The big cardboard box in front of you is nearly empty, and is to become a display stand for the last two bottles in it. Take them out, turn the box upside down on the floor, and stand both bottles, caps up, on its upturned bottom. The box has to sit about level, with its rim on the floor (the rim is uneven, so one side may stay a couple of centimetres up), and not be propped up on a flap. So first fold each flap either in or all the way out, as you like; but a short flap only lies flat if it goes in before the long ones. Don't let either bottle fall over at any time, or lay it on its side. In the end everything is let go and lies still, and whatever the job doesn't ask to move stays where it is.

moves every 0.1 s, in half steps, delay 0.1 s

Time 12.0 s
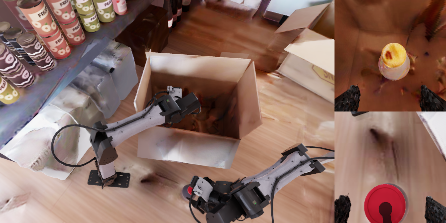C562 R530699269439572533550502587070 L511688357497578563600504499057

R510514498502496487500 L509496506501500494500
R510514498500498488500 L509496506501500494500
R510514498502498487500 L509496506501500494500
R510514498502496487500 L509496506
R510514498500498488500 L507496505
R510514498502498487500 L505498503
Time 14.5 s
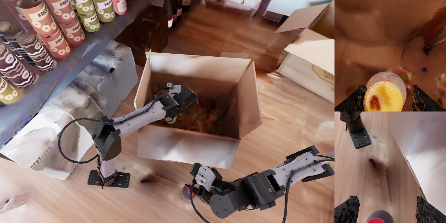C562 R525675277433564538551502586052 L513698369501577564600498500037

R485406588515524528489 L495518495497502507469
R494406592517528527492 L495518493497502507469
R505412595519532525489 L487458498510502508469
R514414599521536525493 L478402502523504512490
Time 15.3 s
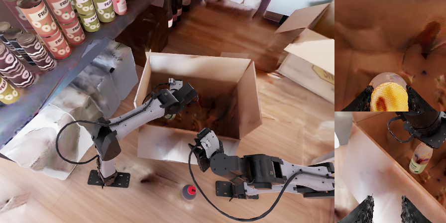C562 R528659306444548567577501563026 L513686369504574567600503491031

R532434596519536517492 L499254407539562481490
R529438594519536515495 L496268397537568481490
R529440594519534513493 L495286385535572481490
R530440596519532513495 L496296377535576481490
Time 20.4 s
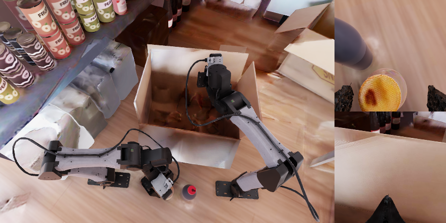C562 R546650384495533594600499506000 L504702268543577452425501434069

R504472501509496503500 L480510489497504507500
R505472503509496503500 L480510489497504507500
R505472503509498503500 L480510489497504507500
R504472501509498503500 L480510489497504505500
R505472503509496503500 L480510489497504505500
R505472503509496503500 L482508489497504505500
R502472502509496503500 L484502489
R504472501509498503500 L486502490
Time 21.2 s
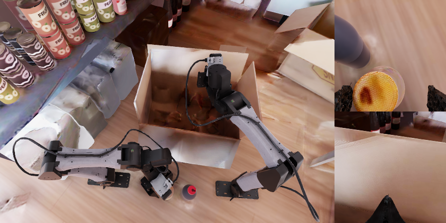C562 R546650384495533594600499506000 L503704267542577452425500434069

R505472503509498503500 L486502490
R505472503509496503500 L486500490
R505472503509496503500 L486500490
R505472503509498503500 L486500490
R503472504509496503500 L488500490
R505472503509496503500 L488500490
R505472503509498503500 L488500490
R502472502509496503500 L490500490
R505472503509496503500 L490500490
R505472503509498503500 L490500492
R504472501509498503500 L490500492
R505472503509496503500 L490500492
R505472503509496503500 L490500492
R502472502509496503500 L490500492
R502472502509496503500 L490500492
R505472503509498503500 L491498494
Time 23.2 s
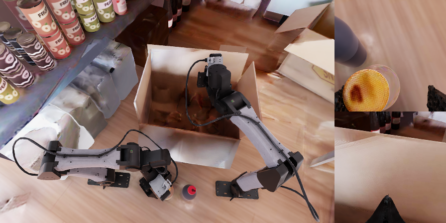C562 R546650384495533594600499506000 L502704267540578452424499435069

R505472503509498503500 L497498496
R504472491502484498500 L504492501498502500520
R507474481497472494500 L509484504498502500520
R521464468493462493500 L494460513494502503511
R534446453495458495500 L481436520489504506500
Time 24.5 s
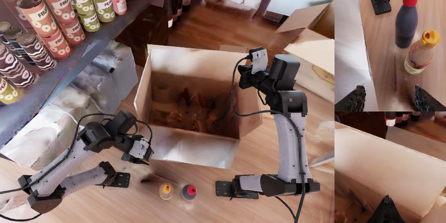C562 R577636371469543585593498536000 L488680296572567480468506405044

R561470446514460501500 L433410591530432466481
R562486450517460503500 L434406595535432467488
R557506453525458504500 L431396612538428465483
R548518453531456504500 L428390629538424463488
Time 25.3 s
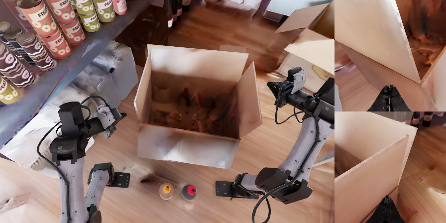C562 R604647358449533579584503554000 L466657333573536559553525419002

R466550472519472507500 L530470653479496449500
R467546484511484506500 L529484637482492467500
R457508498503498495500 L534486585484486493500
R449476511499506484500 L536484544486480511500
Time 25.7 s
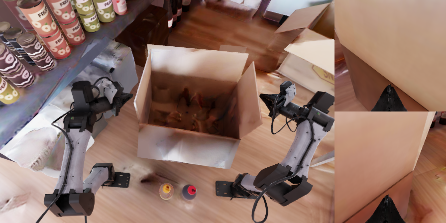C562 R601660355440531574579507561000 L471661355579531553557495418000

R430464517494508481500 L549460526493480519500
R428468517493510481500 L555452521494480521500
R429472523491512483500 L555470525491480520500
R428470527493512485500 L554490527489480520500
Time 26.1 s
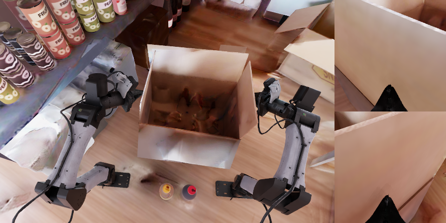C562 R588660357442541571578504562000 L483656355577540551556497417000

R428480529495510485500 L549512524489480518500
R430488529497508484500 L549520524491480518500
R440508527497508484500 L545530522493482518500
R446524526499508484500 L543536523495484517500
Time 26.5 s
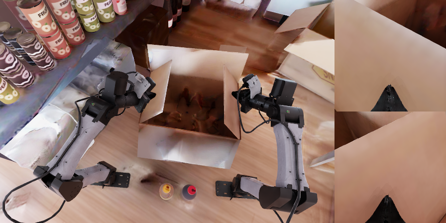C562 R572662359445552566578503562000 L494660353572552547556497417000

R456544526498506486500 L537542524495484517500
R462566525494504487500 L533546525497486515500
R471568519492502489500 L525546524496488513500
R475558517494498491500 L518546521496490513500
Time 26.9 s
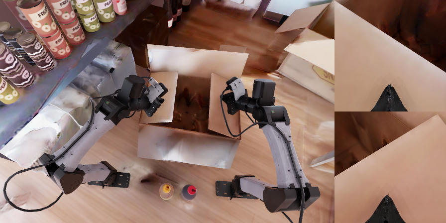C562 R563671359450561561578501563000 L502668352567561543555499416000

R481508506500492502500 L509508515498496500500
R485464495506486513500 L503472506502500489500
R495434495513488518500 L491444508505500485500
R499416496518488519500 L489424508511500482500
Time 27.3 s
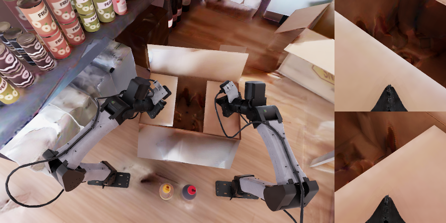C562 R560676359450564558577503564000 L504672351565564540554498416000

R504414499519492517500 L484412515515496479500
R504420497519492515500 L487406517516494479500
R502442498516494509500 L489428520516492485500
R502458500513496504500 L492448524515490491500
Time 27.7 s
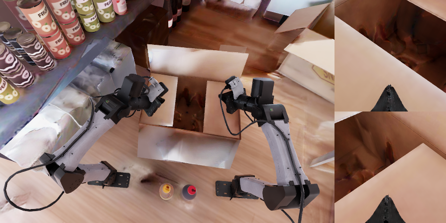C562 R562669360447559561577503564000 L502666351569560541554497416000

R500464498511496502500 L494462521511492494500
R498464498511496502500 L494462521511492494500
R498464498511496502500 L494462521511492494500
R500466498511496502500 L494462521511492494500
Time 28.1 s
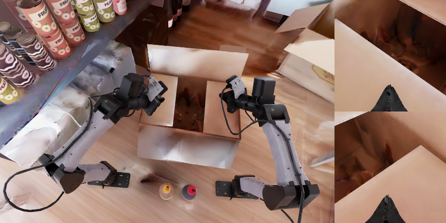C562 R563668360447558561577503564000 L502665351569559542554497416000

R500468498511496502500 L494462521511492494500
R500468498511496502500 L495468519511492494500
R500468498511496502500 L497480517508494497500
R500468498511496502500 L498488513506494497500
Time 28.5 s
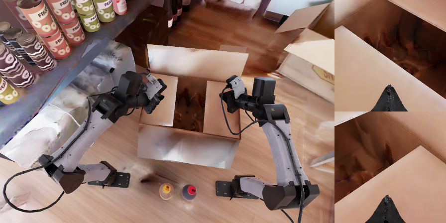C562 R563668360447558562577503564000 L501662352569557544555498416000

R500468498511496502500 L500486512506496497500
R500468498511496502500 L500486510505496495500
R500468498511496502500 L500486510505496495500
R497470496511496502500 L500488510505496495500
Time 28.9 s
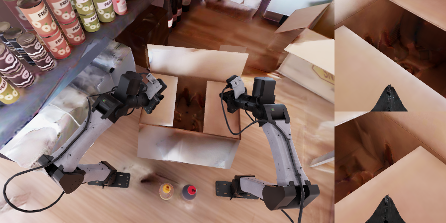C562 R563667360447558562577503564000 L501662353569557545555498417000

R497476496509496503500 L500488510506496497500
R495484497507496503500 L500488510506496497500
R496488499504496501500 L500488510505496495500
R496490501504496501500 L502488510505496495500
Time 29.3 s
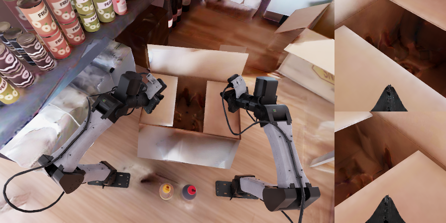C562 R563665360446556563577501564000 L501662353569557545555498417000

R496490501504496501500 L502488510505496495500
R496492499 L502488510505496495500
R496492499 L502488510505496495500
R496492499 L502488510505496495500
R496492501 L501488508505496495500
R496492501 L501490506
R498492500 L501494504
R498492500
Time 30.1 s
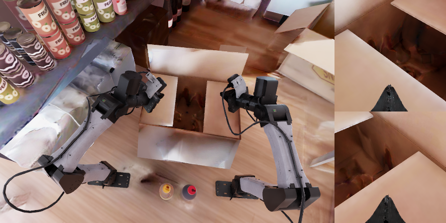C562 R563665360446556563577501564000 L501660354569555547557499418000

R498492500
R498494500
R498492500
R504482509512484508500 L495502493498506500500
R511472518521472513500 L489506484496512501500
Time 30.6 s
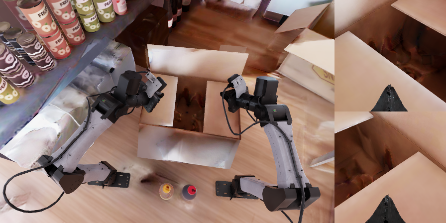C562 R563664360445555563576501565000 L501660354569554547557499418000

R544472543528468517500 L476508482496512501500
R567476565530466521500 L471510477496516501500
R590488583527468526500 L463518474496516503500
R599494586525470528500 L459528473495518505500
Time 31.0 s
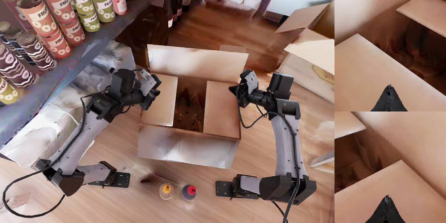C562 R574661367437545563571502570000 L496657355570551549558500418000

R596494592521472529500 L450538472494518503500
R595494597519474529500 L446540473496518503500
R578494616513478528500 L447542477500516500500
R566500628503484528500 L450538481504516497500
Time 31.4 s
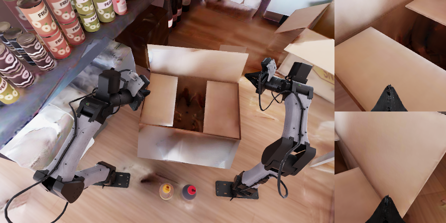C562 R594660385428530563566501575000 L486658356570549551558501419000

R513508642501494514500 L454546482505514495500
R470516650498504502500 L458548483509512492500
R423530612492504499500 L467552484511512492500
R404540585489504498500 L471552485515512491500
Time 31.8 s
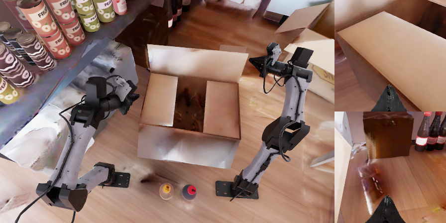C562 R599659406426524562564499577000 L475665355570547554561501421000

R433542512479504494500 L479554485515512491500
R468538459472504489500 L483560487515512491500
R487520417468506481500 L491562483512512490500
R484494389469506475500 L495564483512510490500
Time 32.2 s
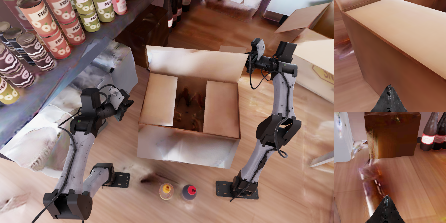C562 R588661409427531560564501577000 L468675354570541558563503422000

R481488375470506471500 L501566482512512488500
R481500373470506469500 L505566481512512488500
R482522379470508469500 L509566480510514488500
R481548385468510469500 L514566477510514490500
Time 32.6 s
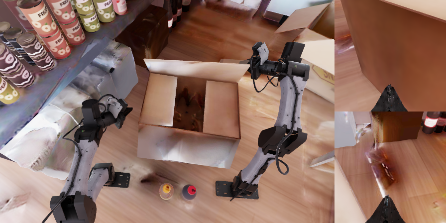C562 R587654393434545560567498574000 L465688352571536560564503423000

R483572395465512474500 L518566476508516490500
R485580407467516475500 L522568474506518491500
R490588421469518477500 L523568471504520491500
R491594428474518478500 L525568469504522491500
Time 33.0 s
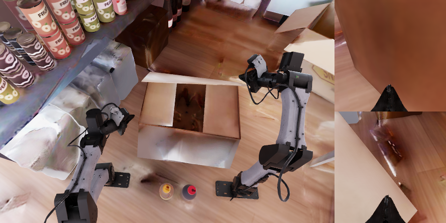C562 R584660376445560558571497571000 L467700349574532559561504421000

R489588441475514484500 L527566469501522492500
R489582453477512488500 L527562469501522494500
R496530464477510510500 L525552471499522494500
R502486465477508533500 L525548471499520496500
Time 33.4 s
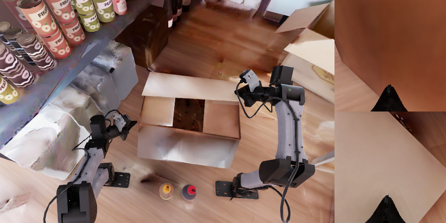C562 R581671365452570552573500568000 L468710347578530555557501418000

R529470460475522555500 L523538471497518496500
R551472454472534572500 L521534472495516497500
R561516454468542581500 L516528477494514499500
R559542455470544583500 L513526479492510499500
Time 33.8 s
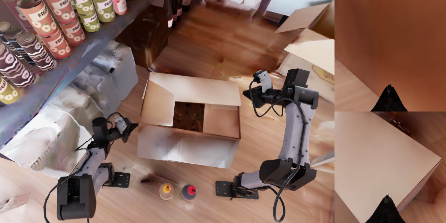C562 R590666361446563556581519556000 L469714346579530553556500417000

R546578449471544585500 L513522479492510499500
R540592454475544584500 L513520479492510499500
R526610453477546584500 L513520479492510499500
R516620454478548581500 L513520479492510499500
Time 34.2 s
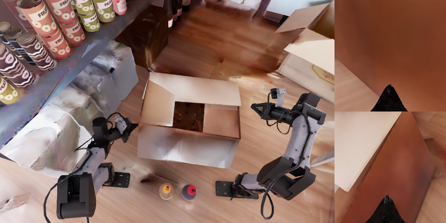C562 R601680352441551562577558526000 L469715346579530553556500417000

R492624447478548583500 L513520479492510499500
R477620441478548583500 L513522479492510499500
R456604437478544579500 L513520479491510497500
R445590435479538577500 L509518480491508497500
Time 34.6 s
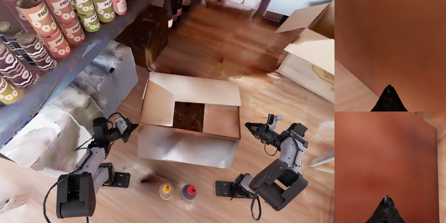C562 R600703340442539572551586495000 L470715346580531552555500416000

R448562446485528562500 L509514482493506497500
R456544457489522551500 L507514482493506497500
R471526477491512530500 L507512484493506497500
R483520485493504516500 L507510484493506497500
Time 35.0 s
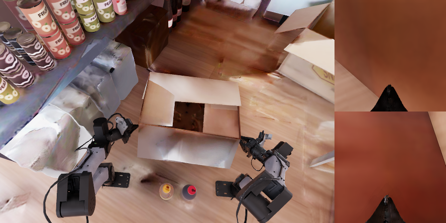C562 R592715331445531578526595480000 L470716345580531551554500416000

R490512492494500511500 L508510486493506497500
R488514492496500511500 L508510486493506497500
R488512492496500509500 L508510486493506497500
R488512492496500509500 L508510486493506497500
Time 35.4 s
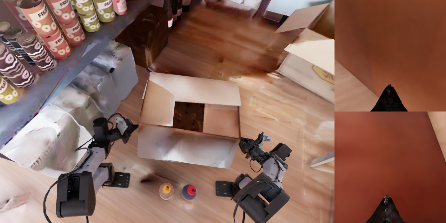C562 R592715331446531578524595479000 L470716345580531551554500416000

R488512492496500509500 L508510486493506497500
R488512492496500509500 L506508487496506499500
R488512492496500509500 L504508489
R490512492496500509500 L503508491
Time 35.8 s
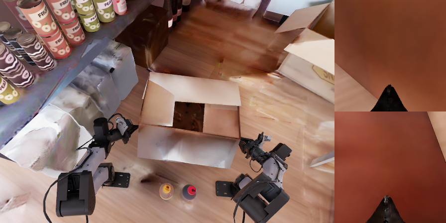C562 R592715331446531578524595479000 L471716344581531550552499415000

R488512492496500509500 L501508494
R488512492496500509500 L501508494
R488512492496500509500 L501508494
R491510494497500509500 L501508494
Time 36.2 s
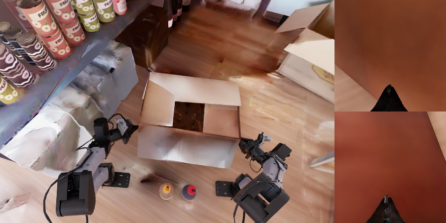C562 R592716330446531578523595478000 L471716344582531549552499414000

R491510494497498507500 L501508494
R493506495499498506500 L501508494
R493504495 L501506494
R493504495 L501506494
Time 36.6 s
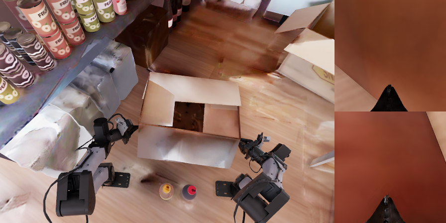C562 R591716330446531578522595477000 L471716344582531549552499414000

R493504495 L501506494
R493504497 L501506496
R493504497 L501504496
R493504495 L499504496
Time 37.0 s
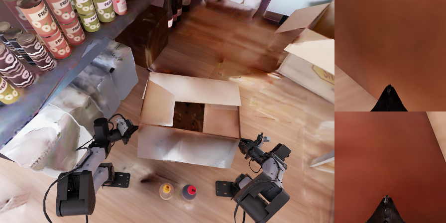C562 R591716330445531578522595477000 L471717344582531549552498414000

R493504497 L499504496
R493502497 L499504496
R493504497 L500504498
R493504497 L500504498
R493504497
R493502497 L500502498
R493502497
R495502497
R495502497
R495502497
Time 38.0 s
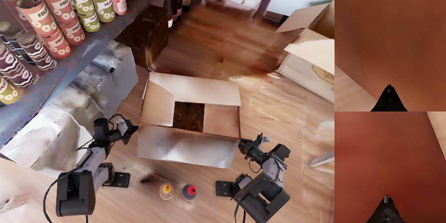C562 R591717330445531578521595477000 L471717343582532548551498414000

R495502497
R495502497
R495502497
R495502497
